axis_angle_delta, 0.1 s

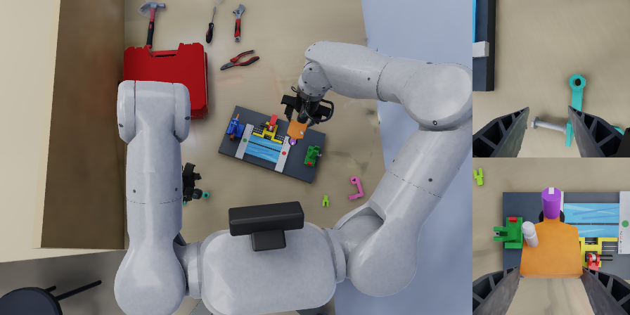R 389 -188 180, -16 6 -98, 43 90 -1, 52. L 251 157 72, 23 -38 -90, -84 39 -38, 39. Camera 22 50 1057, 30 -3 -95, -10 -99 0

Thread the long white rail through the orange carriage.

right position: 0.0 0.0 0.0; gripper: 1.1
left position: 1.0 2.4 0.0; rotation: 0.53 -0.34 -0.78 9.8; gripper: 4.0
